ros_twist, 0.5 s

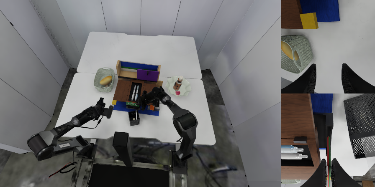R 314 -8 156, 3 55 -84, -100 3 -2, 4. L 245 230 183, 55 5 -83, -82 17 -54, 32. Camera -158 -44 1065, 52 3 -85, 9 -100 3

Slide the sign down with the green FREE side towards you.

right_twist: {linear: {x: -0.004, y: 0.003, z: 0.001}, angular: {x: 0.00, y: -0.02, z: 0.03}}
right_gripper: {position: 0.000}
left_twist: {linear: {x: 0.053, y: 0.004, z: 0.036}, angular: {x: -0.87, y: 0.05, z: 1.01}}
left_gripper: {position: 0.033}
